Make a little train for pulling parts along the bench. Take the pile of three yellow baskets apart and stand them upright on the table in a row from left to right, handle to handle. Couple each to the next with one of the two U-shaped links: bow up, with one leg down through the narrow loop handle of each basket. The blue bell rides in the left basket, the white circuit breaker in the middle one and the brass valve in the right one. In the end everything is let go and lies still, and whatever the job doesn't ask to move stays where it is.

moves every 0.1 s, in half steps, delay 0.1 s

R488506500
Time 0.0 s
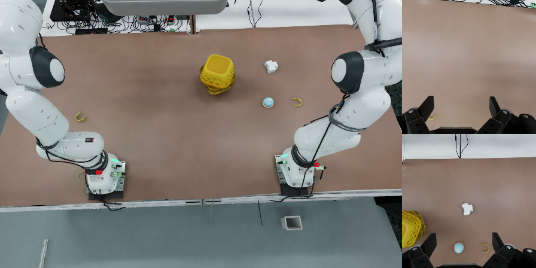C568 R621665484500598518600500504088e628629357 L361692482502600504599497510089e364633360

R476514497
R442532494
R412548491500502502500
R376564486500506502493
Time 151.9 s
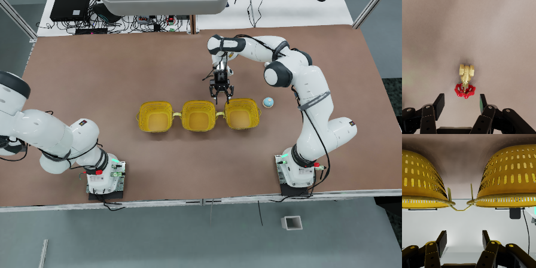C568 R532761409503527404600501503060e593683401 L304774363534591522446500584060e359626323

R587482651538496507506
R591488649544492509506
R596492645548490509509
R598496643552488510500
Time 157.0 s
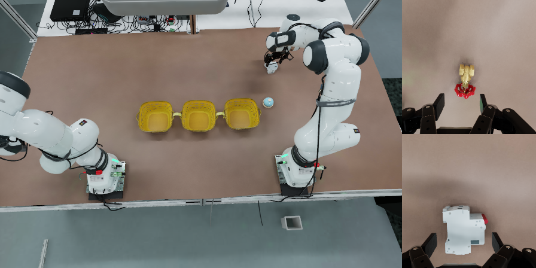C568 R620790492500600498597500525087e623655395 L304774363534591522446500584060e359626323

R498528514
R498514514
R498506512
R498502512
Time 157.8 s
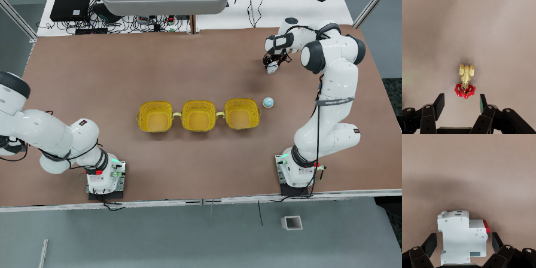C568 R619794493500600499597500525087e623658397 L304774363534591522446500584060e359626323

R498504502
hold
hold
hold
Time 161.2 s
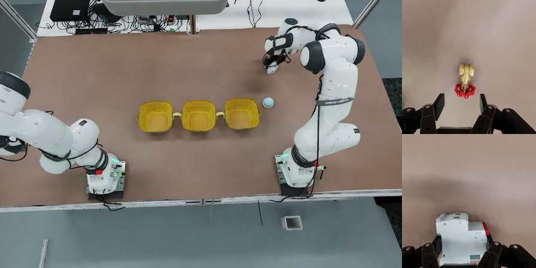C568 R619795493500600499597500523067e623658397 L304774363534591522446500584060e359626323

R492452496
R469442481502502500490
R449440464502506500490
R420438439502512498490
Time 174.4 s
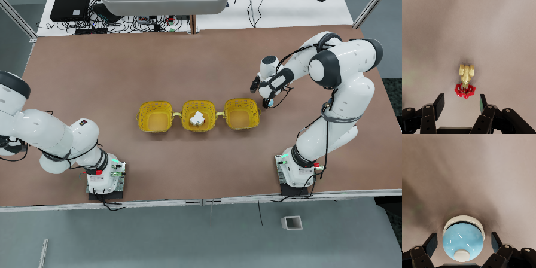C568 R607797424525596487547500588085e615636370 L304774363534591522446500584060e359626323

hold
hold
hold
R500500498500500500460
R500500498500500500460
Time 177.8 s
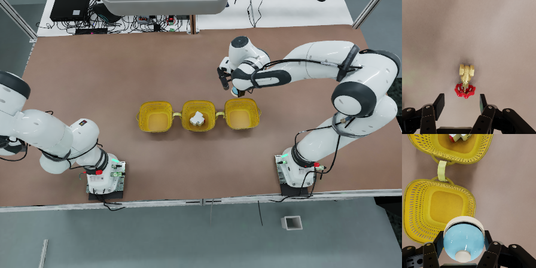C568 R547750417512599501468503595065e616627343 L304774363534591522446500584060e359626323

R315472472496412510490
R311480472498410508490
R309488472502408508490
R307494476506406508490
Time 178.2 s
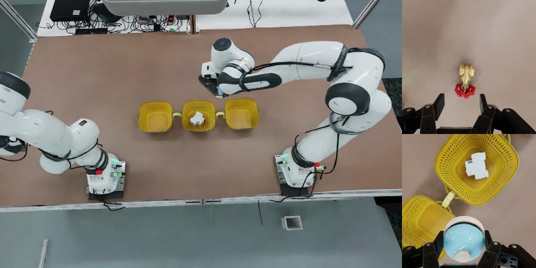C568 R522745411505600505429500570065e610629346 L304774363534591522446500584060e359626323

R307500478510406506490
R309506476512406504490
R307514474514406502490
R305522472516406502490
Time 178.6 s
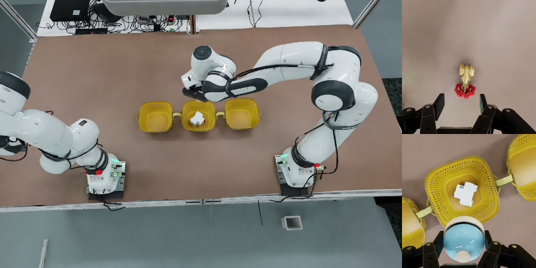C568 R496744405497599511404494528065e600634352 L304774363534591522446500584060e359626323

R305532470516408500490
R307540468518410501490
R309554468518414499490
R311564468518420499490
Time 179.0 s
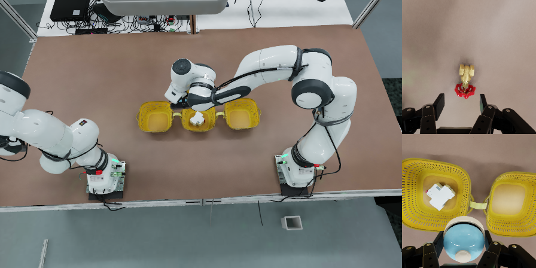C568 R471749399491598517402494479065e587643358 L304774363534591522446500584060e359626323

R317580470516432498490
R323592474514442498490
R350602485510460500490
R376610498508476500490
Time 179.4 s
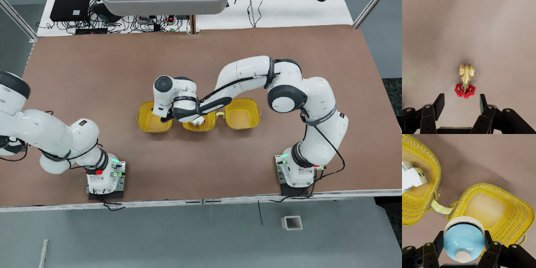C568 R448761392485597520416498446065e572659362 L304774363534591522446500584060e359626323

R413620515506488500490
R439624524504494500490
R455614527
R463600525
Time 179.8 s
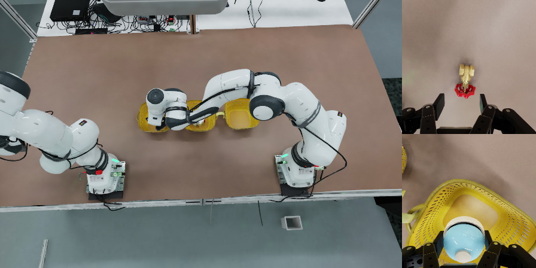C568 R438780391485597520420500440065e561676363 L304774363534591522446500584060e359626323

R467576521
R470558515504498504490
R472536513506498504490
R474524511506498502490
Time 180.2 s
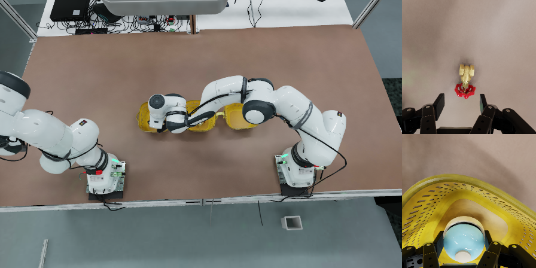C568 R436794393485597520420500440065e558686364 L304774363534591522446500584060e359626323

R478510509
R480502507
R482498507
R484496507
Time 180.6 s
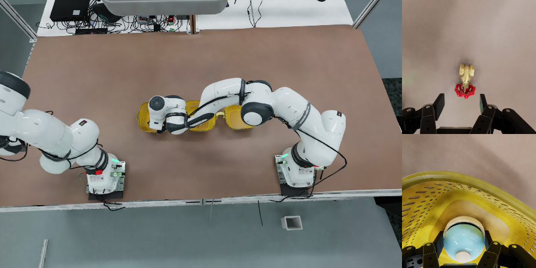C568 R435796393484597520420500439065e557689364 L304774363534591522446500584060e359626323

R486498510
R486498510
R488500508
R492502504
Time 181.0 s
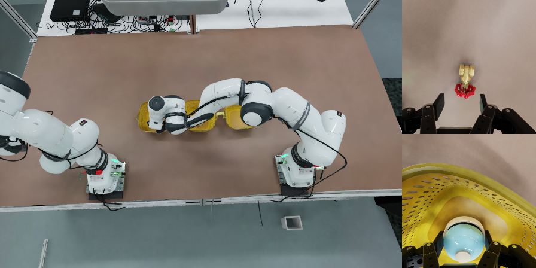C568 R434795394483596521421500439065e556689364 L304774363534591522446500584060e359626323

R498502502
hold
hold
hold
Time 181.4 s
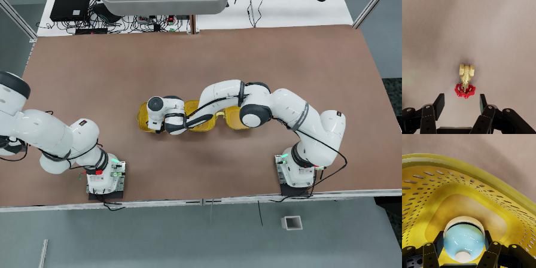C568 R433796395484596522421500439065e556691363 L304774363534591522446500584060e359626323

hold
hold
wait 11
R502500498500500500514 L498508500500504500500
R502500498500500500514 L496518502500506500500
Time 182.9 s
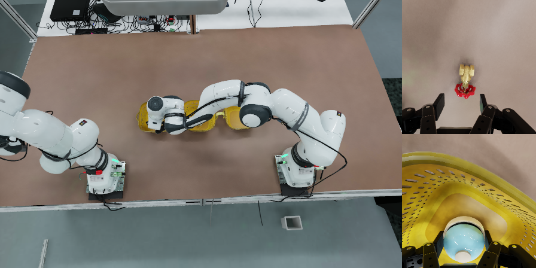C568 R433796395484596522421501439065e556691363 L304774363534591522446500584060e358626323

R502500498500500500514 L494546502500514500500
R502500498500500500510 L490574506500522500500
L494596506498520498500
L498608506498514496500
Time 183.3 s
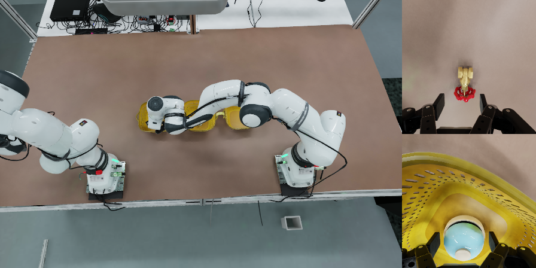C568 R433796395484596522421501439079e556691363 L304779363533592521452497588060e354626326

R502486498 L498602506496510494500
R504472498 L496590508496508494500
R506434494 L494568510498506496500
R510400492 L494552512
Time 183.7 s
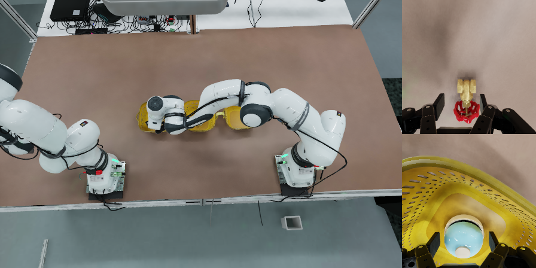C568 R433794394483596523421501439079e556689363 L305789363535592519454499589060e345629334

R516378491 L494536512
R522368489 L494526510
R550394498494506500500 L494520510
R576422504492510500500 L494518510
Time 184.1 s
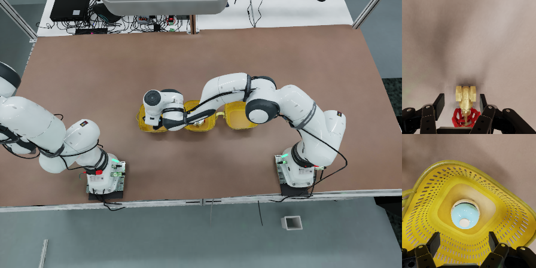C568 R433776394483595525421502438079e560678363 L305792363535592518454500589060e341630338

R616448518486524502500 L496520510
R643458526484536505500 L496520510
R663458531482550509500 L498518508
R677456532480558513500 L498516504
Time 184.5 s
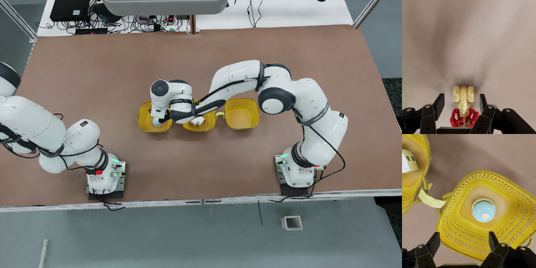C568 R448766399486596524415500447079e570663364 L304793364535591519455499589060e340631339

R683454530480564513500 L498510502
R685452530480568513500 L498504500
R681452530482572515500
R675452531482574515500 L500496500
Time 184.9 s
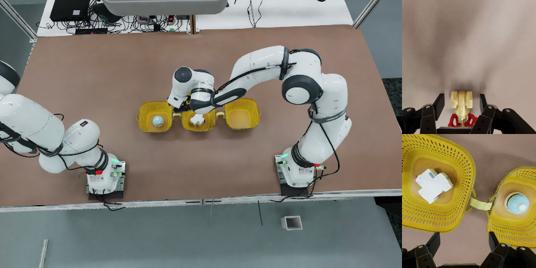C568 R475761406489597520403494475079e586646364 L304795364537591518456500590060e338632341

R669452533484578515500 L502494500
R665450535484578515500 L502494500
R661450537486580516500 L502494500
R657448539488580516500 L502494500
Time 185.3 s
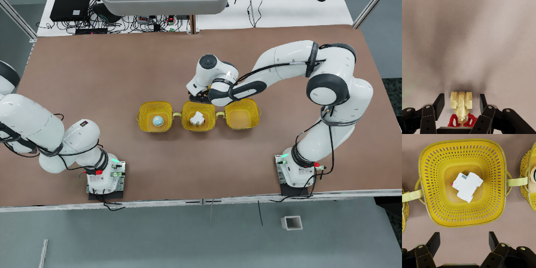C568 R503756413492599515401490514079e602634356 L304795364537591518456500590060e338632341

R657448543490580516500 L502494500
R655448545490580514500 L502494500
R655446547492580514500 L502494500
R653446545492580512500 L502494500
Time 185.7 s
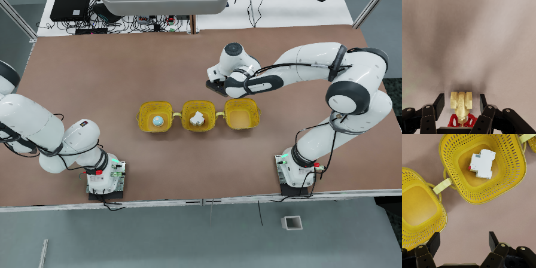C568 R529751420494599511415489551079e614628345 L304795364537591518456500590060e338632341

R653444545492578510500 L502494500
R651442545490578510500 L504496500
R649440545492576510500 L504498498
R645438547492574510500 L504500498
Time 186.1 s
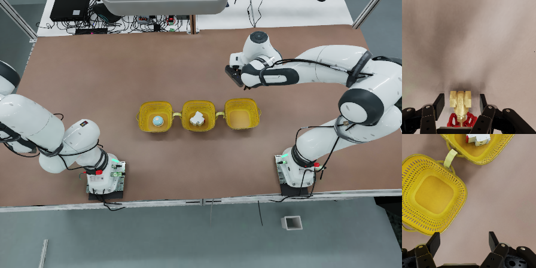C568 R556745427497600508441492580079e622626335 L304795364536591519456499590060e338632341

R643438548494572510500
R641436548494570510500
R631434548496562510500
R623434548498554508500
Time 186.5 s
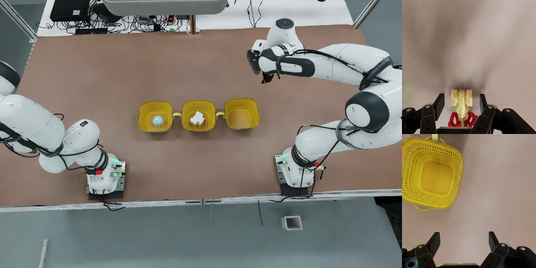C568 R583739433499600505473495596079e627626328 L304795364536591519456499590060e338632340

R595436543500540508500
R575438540500530506500
R545446535502520504500
R525452533502512504500
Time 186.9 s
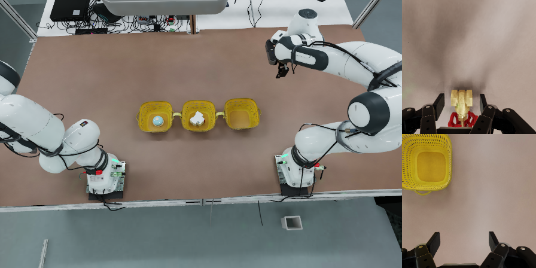C568 R601734437498600503492497600079e629626324 L304795364536591519456499590060e338632340

R507462530504506502500
R497466528504504502500
R493470526
R493470524
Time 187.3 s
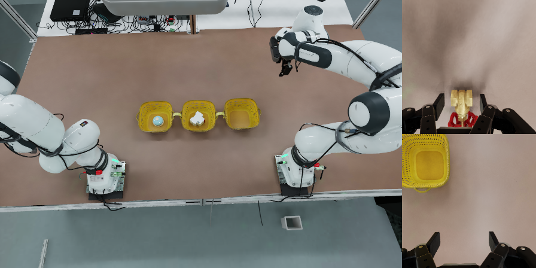C568 R603732438497600503495497600079e629626324 L304795364536591519456499590060e338632340

R493472524
R493472524
R495476522
R496484516
R498494508
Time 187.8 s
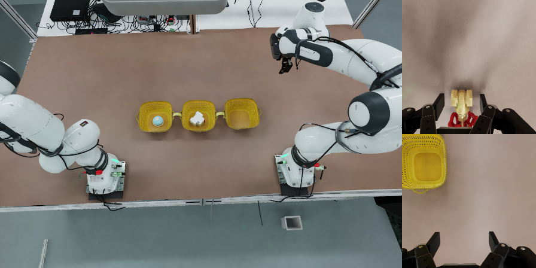C568 R603728440497600505495495600079e629626324 L304795364536591519456499590060e338632340

R500502504
R500506502
R500506502
R500506502
R498506502
R498506502
R498506502
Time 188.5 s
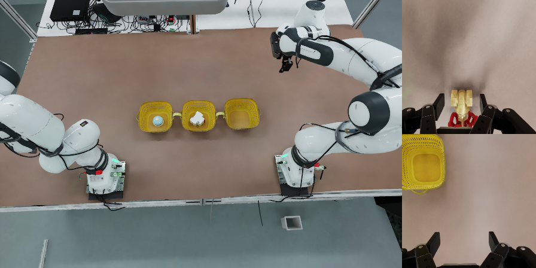C568 R603728440497600505496495600079e629626324 L304795364536591519456499590060e338632340

R498504502
hold
hold
R498498504
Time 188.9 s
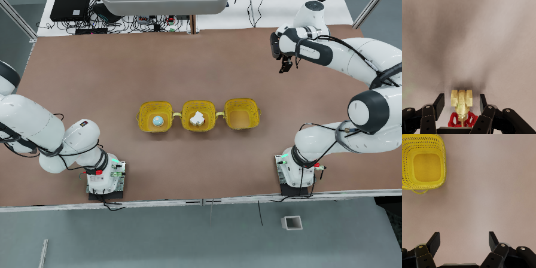C568 R603728440497600504496496600079e629626325 L304795364536591519456499590060e338632340

R498498504
R498498502
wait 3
L500500500498500500460
L498500500498500500460
L500500500498500500460
L500500500498500500460
